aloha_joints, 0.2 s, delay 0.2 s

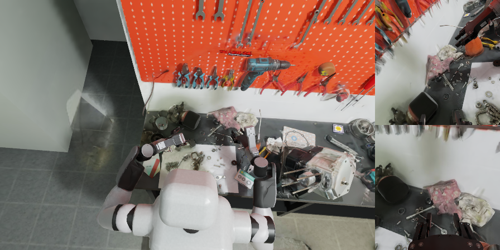R joints -6 20 9 -123 13 49 20, 497 -222 161, 88 29 -39, 32 -95 2, 43. L joints -5 31 14 -126 12 36 -48, 445 62 179, 63 -62 -46, -77 -43 -47, 59. Camera -95 19 1207, 51 2 -86, 7 -100 1
[-0.093, 0.536, 0.251, -2.207, 0.211, 0.636, -0.842, 0.84, -0.101, 0.351, 0.150, -2.151, 0.232, 0.849, 0.341, 0.61]

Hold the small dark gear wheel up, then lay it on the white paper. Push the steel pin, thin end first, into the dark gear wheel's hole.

[-0.240, 0.554, 0.459, -2.164, 0.301, 0.604, -0.923, 0.32, -0.180, 0.398, 0.181, -2.169, 0.247, 0.828, 0.400, 0.60]
